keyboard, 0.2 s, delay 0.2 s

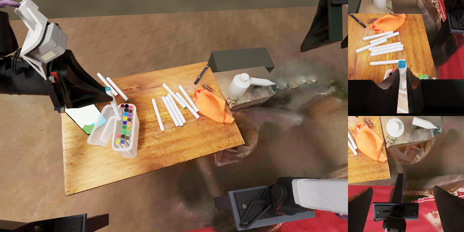R 304 234 273, -9 86 50, 99 0 17, 87. L -126 330 202, 96 26 14, 17 -10 -98, 9. Camera 549, 4 91 42, 100 -5 0

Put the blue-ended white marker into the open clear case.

L> f4 w1 k1 x9
